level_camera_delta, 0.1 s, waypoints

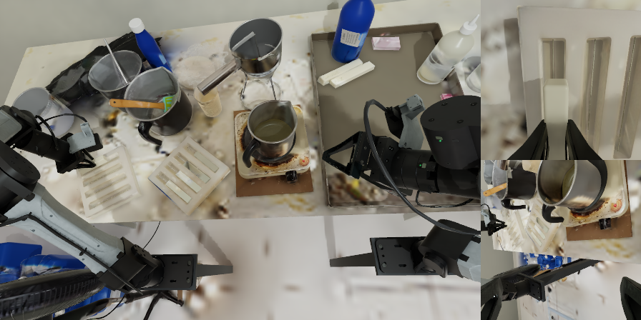R 129 447 170, -63 67 39, 71 70 -5, 98. L -547 662 297, 17 98 6, 45 -2 -89, 17. Camera 727, -13 92 38, 99 14 0

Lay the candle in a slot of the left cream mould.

R500500500500500499501 L497506503501500501486
